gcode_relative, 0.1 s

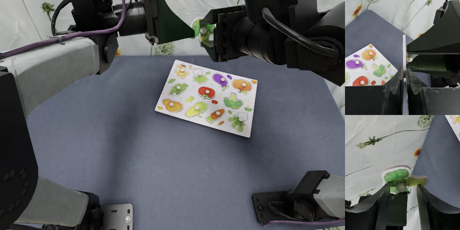R 329 -35 273, 83 13 -55, -54 -10 -84, 37. L 339 5 269, 19 -98 -1, -82 -16 55, 3. Camera -25 77 565, 48 -7 -88, -8 -100 4

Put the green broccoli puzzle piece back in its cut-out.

T1 G91 G1 X-6.7 Y-0.6 Z3.8 A-0.2 B0.0 C0.1 S47.6
T2 G91 G1 X0.0 Y0.0 Z0.0 A0.0 B0.0 C0.0 S0.0
